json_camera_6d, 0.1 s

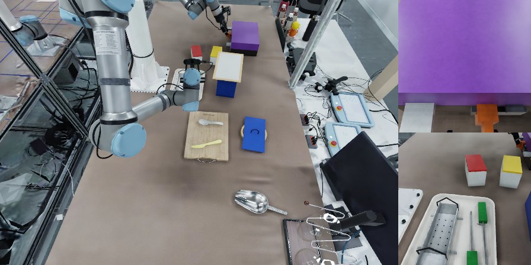R -38 -302 1200, -2 -18 98, 100 -1 2, 45. L 231 -840 1711, 49 54 68, -12 82 -56, 48. Camera 994, 1 -57 -82
{"right": {"position": [-0.038, -0.302, 1.200], "rotation": [-0.006, -0.984, -0.178, 1.000, -0.010, 0.021], "gripper": 0.045}, "left": {"position": [0.231, -0.840, 1.711], "rotation": [0.863, -0.197, -0.466, -0.117, 0.818, -0.563], "gripper": 0.048}}

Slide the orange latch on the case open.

{"right": {"position": [-0.038, -0.302, 1.200], "rotation": [-0.007, -0.984, -0.178, 1.000, -0.011, 0.021], "gripper": 0.045}, "left": {"position": [0.216, -0.857, 1.689], "rotation": [0.862, -0.195, -0.467, -0.119, 0.819, -0.562], "gripper": 0.048}}
